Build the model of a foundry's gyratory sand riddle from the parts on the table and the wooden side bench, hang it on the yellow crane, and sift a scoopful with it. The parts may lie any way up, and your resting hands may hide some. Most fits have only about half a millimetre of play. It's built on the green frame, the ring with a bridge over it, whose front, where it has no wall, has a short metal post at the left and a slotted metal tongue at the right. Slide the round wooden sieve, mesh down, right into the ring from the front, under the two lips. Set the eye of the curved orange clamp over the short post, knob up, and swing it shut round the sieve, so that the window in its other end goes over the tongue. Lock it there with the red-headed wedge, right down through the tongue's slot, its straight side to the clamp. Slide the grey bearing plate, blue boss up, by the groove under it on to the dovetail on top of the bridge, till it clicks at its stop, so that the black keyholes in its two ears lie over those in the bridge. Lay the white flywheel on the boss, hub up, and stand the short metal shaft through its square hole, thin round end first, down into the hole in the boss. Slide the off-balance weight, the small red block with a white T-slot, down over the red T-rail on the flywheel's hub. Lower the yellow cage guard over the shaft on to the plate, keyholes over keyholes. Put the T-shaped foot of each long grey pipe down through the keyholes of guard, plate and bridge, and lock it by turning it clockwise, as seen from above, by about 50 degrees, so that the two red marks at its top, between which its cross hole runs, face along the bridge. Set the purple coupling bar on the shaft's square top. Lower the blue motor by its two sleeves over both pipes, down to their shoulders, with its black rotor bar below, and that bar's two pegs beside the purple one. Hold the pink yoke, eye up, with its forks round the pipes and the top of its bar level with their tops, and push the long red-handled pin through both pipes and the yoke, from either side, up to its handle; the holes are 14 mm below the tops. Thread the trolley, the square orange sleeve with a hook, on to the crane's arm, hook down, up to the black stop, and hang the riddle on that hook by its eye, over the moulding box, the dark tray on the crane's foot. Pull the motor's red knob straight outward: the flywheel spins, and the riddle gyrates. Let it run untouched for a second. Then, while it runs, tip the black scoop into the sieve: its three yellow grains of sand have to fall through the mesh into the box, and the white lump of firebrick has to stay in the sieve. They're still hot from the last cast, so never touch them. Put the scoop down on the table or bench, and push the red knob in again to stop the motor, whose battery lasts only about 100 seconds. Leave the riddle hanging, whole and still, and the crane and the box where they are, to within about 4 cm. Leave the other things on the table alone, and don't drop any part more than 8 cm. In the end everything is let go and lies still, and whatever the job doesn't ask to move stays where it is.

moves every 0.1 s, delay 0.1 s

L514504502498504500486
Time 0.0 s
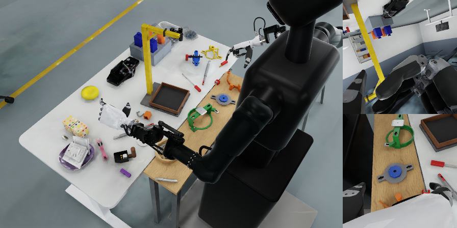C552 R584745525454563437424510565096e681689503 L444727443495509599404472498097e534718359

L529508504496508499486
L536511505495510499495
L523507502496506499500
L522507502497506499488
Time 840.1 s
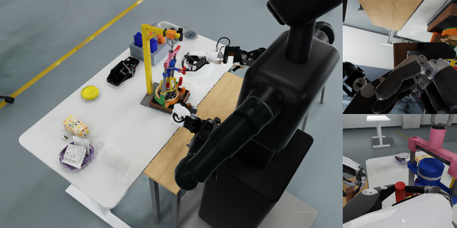C552 R517723490421521442441500581014e634712506 L524746453546524585412520542019e516697345

R497499503
R496499502
R495500502
R495500503
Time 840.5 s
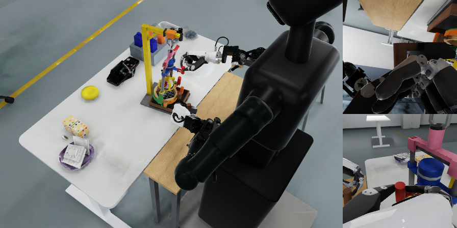C552 R516723490421521442441500581014e633711506 L524746453546524585412520542019e516697345

R497500503
R497500502
R496500502
R496500503
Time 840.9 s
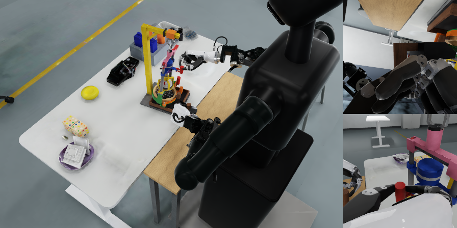C552 R514723491421521442441500581014e632711506 L524746453546524585412520542019e516697345

R496500503
R497500502
R496500502
R496500503
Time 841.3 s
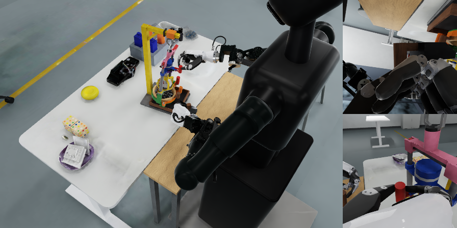C552 R513723492421521442441500581014e630711506 L524746453546524585412520542019e516697345

R496500503
R496501503
R497501502
R497501502
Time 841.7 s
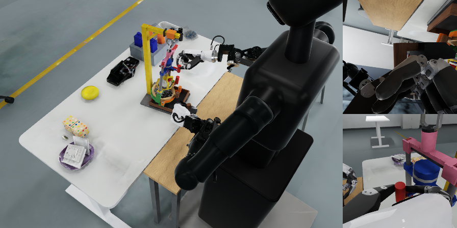C552 R511723492421521442441499581014e629711506 L524746453546524585412520542019e516697345

R496501503
R495501503
R496501503
R497501502
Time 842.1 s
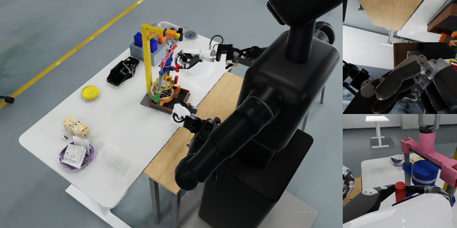C552 R510723493421521442441499581014e628711506 L524746453546524585412520542019e516697345

R499501502
R500501502
R500501502
R500501502
R500501502
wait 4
R499500501
R498500501
R498499501
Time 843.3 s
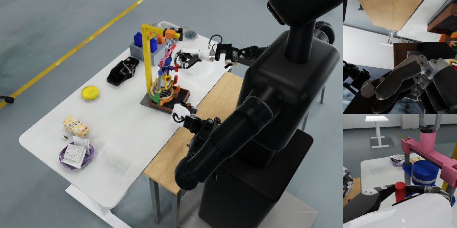C552 R509723494421521443441500581014e627711506 L524746453546524585412520542019e516697345

R497498500
R498498500
R499498499
hold
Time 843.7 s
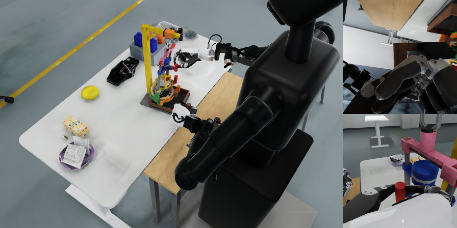C552 R508723494421522443441500581014e626710506 L524746453546524585412520542019e516697345

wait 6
R503499498
R506500497
R509503497
R509504497
R506504498
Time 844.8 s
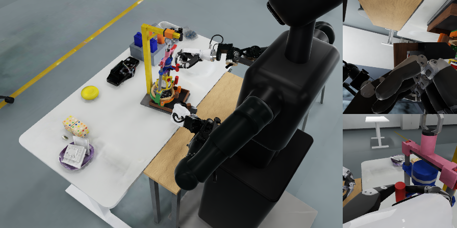C552 R510722493421521443441499581014e628711506 L524746453546524585412520542019e516697345

R506504498
R507504497
R506503498
R506503498
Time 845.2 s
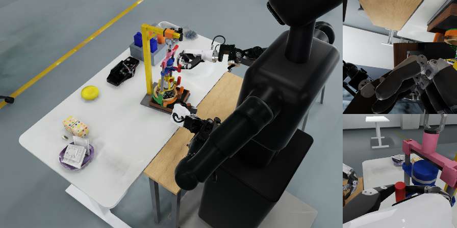C552 R512722492421521443441499581014e630711506 L524746453546524585412520542019e516697345

R506503497
R506503497
R506503498
R506503498
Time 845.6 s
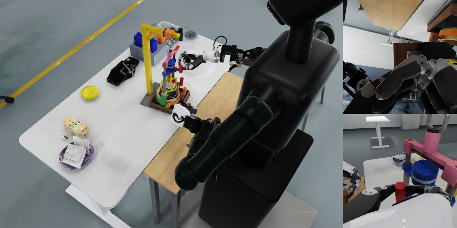C552 R514723491421521443441499581014e631711506 L524746453546524585412520542019e516697345

R505503498
R505503498
R506503498
R505503498
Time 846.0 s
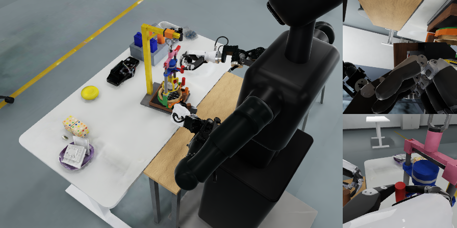C552 R516723491421521443441499581014e633711506 L524746453546524585412520542019e516697345

R504503498
R505503498
R506503497
R506503497
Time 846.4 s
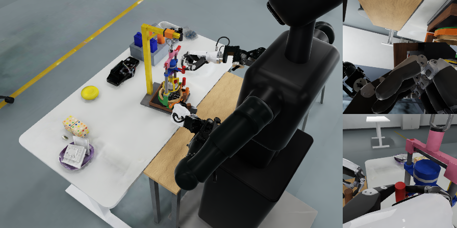C552 R517723490421521443441499581014e634711506 L524746453546524585412520542019e516697345

R505503498
R503503499
R502503499
R501503499
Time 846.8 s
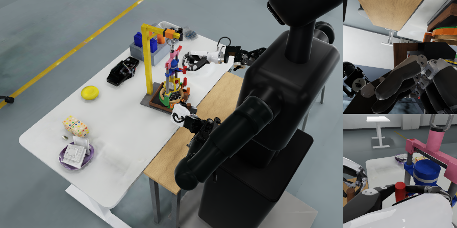C552 R518722490421521443441499581014e635712506 L524746453546524585412520542019e516697345

R501503499
R501503499
R501503499
R501503499
R501503499
R499503500
R498503501
R496502502
R496502502
R495500502
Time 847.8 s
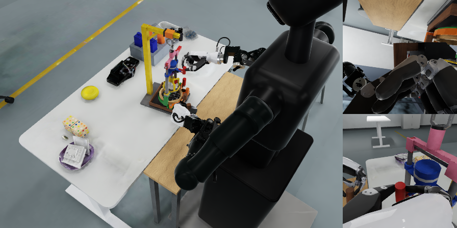C552 R517723490421521442441499581014e634712506 L524746453546524585412520542019e516697345

R497500502500500500524
R498500502500500500524
R499499501500500500516
R499497501
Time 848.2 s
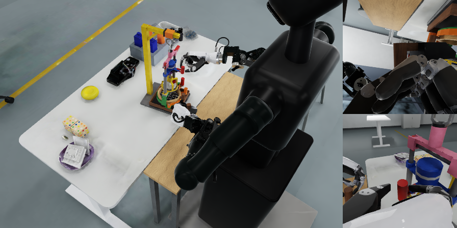C552 R517724490421522442441500581028e634712506 L524746453546524585412520542019e516697345

R499497501
R499497501
R499497501
R499498501
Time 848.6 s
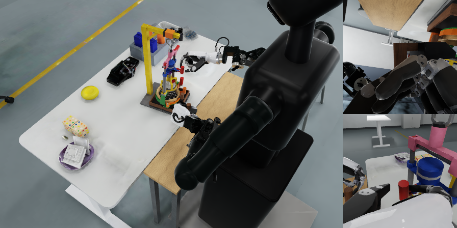C552 R516724490421522442441500581029e634712506 L524746453546524585412520542019e516697345

hold
hold
hold
hold
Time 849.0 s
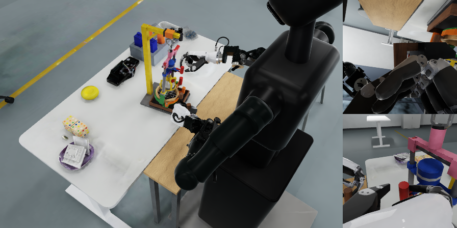C552 R516723490421521442441500581029e633711506 L524746453546524585412520542019e516697345

hold
hold
hold
R505498503
R509497506
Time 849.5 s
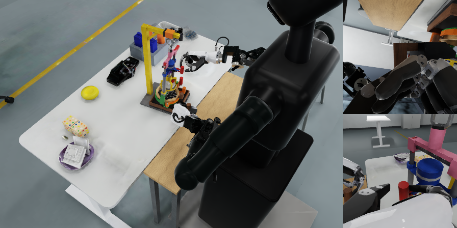C552 R516723491421521442441500581029e634711506 L524746453546524585412520542019e516697345

R511498507
R510500506
R509500506
R509500505
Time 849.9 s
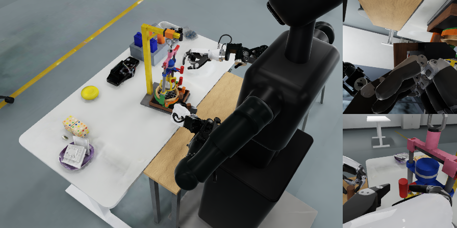C552 R520722493421521442441499581029e637710508 L524746453546524585412520542019e516697345

R508500505
R508500504
R507500504
R506500503
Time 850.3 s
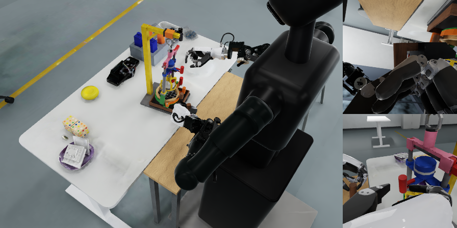C552 R523721495421521442441499581029e640709509 L524746453546524585412520542019e516697345

R505500502
R505500502
R505501502
R505501502
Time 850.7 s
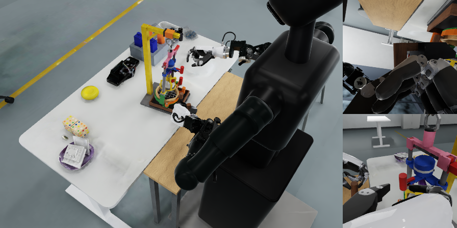C552 R524721496421521442441499581029e642708509 L524746453546524585412520542019e516697345

R504500502
R504500502
R505500502
R505501502e505494505
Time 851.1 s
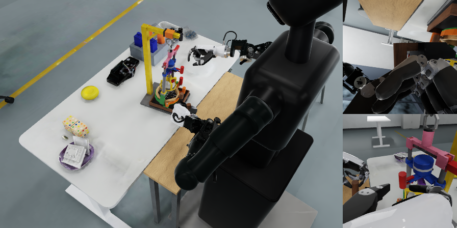C552 R526720497421521442441499581029e644707510 L524746453546524585412520542019e516697345

R505501502e504494505
R504498503
R504498503
R504499503
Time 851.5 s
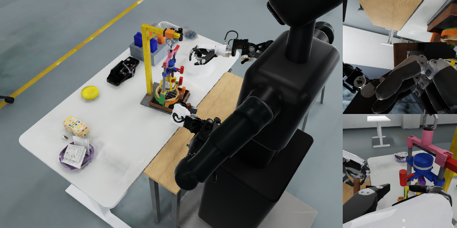C552 R527720498421521442441499581029e645706511 L524746453546524585412520542019e516697345

R503501501
hold
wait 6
R495502497
R490503495500500501500
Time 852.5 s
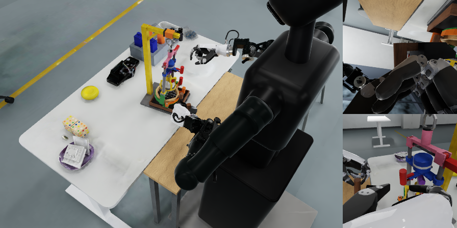C552 R528720499421521442441500581029e646706511 L524746453546524585412520542019e516697345

R488502494
R488501494
R489500494
R489500495
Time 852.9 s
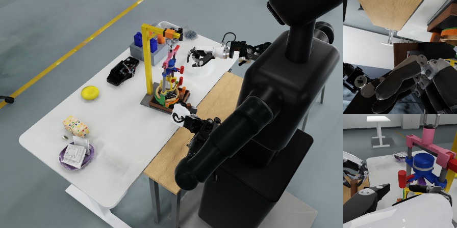C552 R524722497421521442441499581029e642707510 L524746453546524585412520542019e516697345

R490500495
R492500496500500501500
R493500497
R493501497
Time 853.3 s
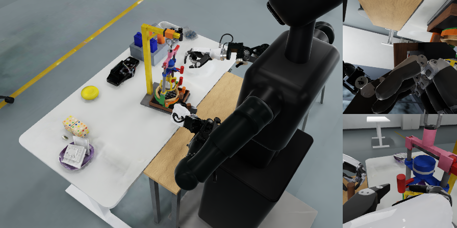C552 R521722495421521442441499581029e639709509 L524746453546524585412520542019e516697345

R493500496
R494500496
R495500497
R495500498500499501500
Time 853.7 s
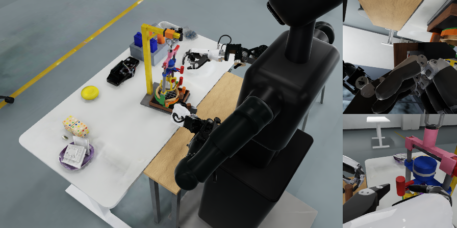C552 R519723494421520442441499581029e637709508 L524746453546524585412520542019e516697345

R495500498
R496500498
R496500497
R495500497
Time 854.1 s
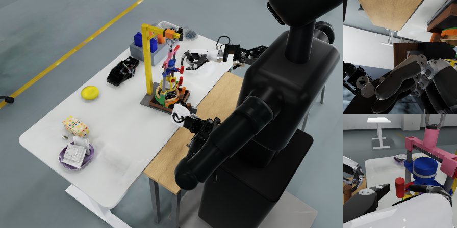C552 R518723493421520442440498580029e635710508 L524746453546524585412520542019e516697345

R495500497
R495499497
R495500497
R495500497
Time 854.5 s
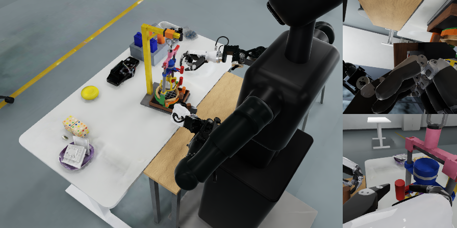C552 R516723492421520442440498580029e634710507 L524746453546524585412520542019e516697345

R495500497
R496500498
R498499499500500500468
R499499500500500500468
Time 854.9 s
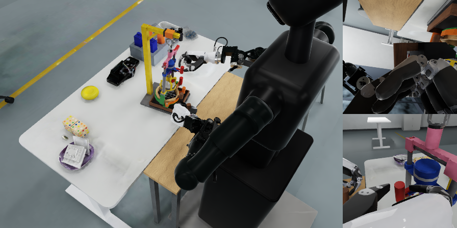C552 R515724491421520442440499580022e633711507 L524746453546524585412520542019e516697345

R499499499500500501488e500503496
R499499499500500501488e500503496
R499500499500500500488
hold
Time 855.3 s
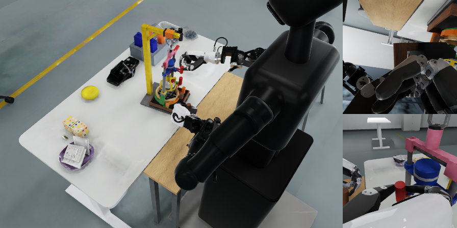C552 R515724491421520442440498580015e633711506 L524746453546524585412520542019e516697345

hold
hold
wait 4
R503500499
R505500499
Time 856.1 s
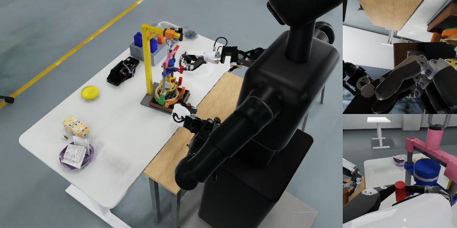C552 R515724491421520442440498580015e632711506 L524746453546524585412520542019e516697345

R504501499
R503502499
R504502499
R505502498
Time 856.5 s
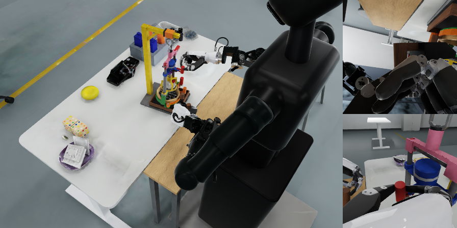C552 R516723491421519442440498580015e634712506 L524746453546524585412520542019e516697345

R505502498
R505502498
R504502498
R505503498
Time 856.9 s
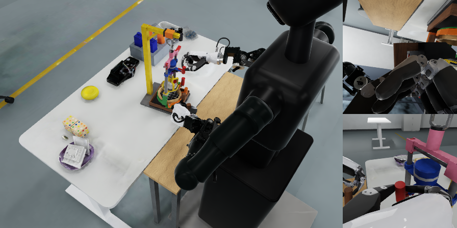C552 R517723490421519442440497580015e635712506 L524746453546524585412520542019e516697345

R505503498
R505503498e505504495
R505503498e505505495
R505504496
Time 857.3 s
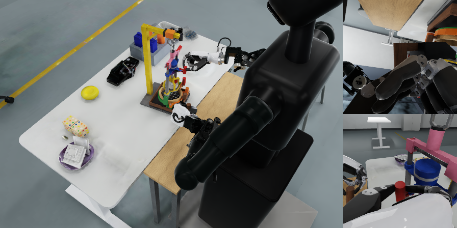C552 R519723490421519442441497580015e636712505 L524746453546524585412520542019e516697345

R505504497
R503503498
R502502499
R501503499
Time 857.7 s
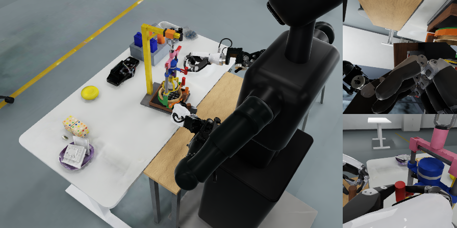C552 R520723489421519442441497580015e637713504 L524746453546524585412520542019e516697345

R501503499
R501503499
R501502500
R501502500
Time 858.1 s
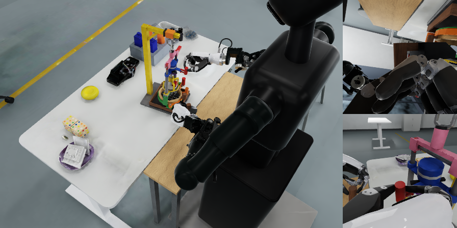C552 R520723489421519442441497580015e637713504 L524746453546524585412520542019e516697345

R501502500
R501502499
R501502499
R501502500
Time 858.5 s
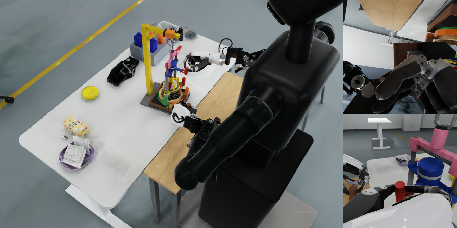C552 R520723489421519442440497580015e637713504 L524746453546524585412520542019e516697345

R500502500
R499502501
R497502502
R496501503
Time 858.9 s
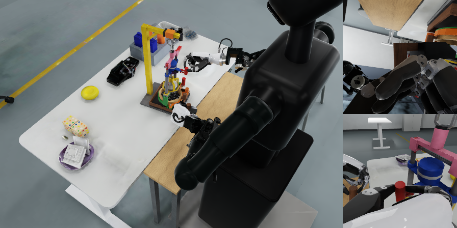C552 R520723489421519442440497580015e637713504 L524746453546524585412520542019e516697345

R495501503
R497500502
R496499502
R495498502
